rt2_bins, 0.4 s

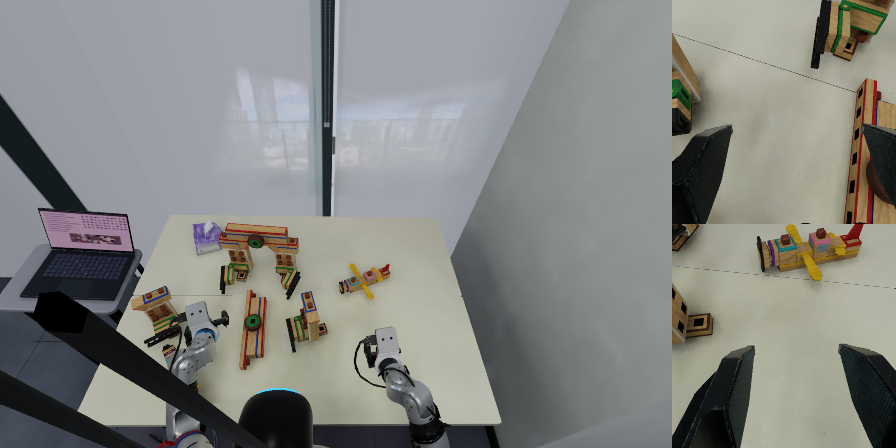R 302 -208 150, 85 13 -51, 15 -99 -1, 49. L 383 258 134, 79 24 -56, 32 -94 6, 79. Camera -62 -68 1000, 68 -4 -73, -3 -100 2

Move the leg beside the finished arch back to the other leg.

0 128 128 128 128 128 128 102 126 165 138 133 111 149 7
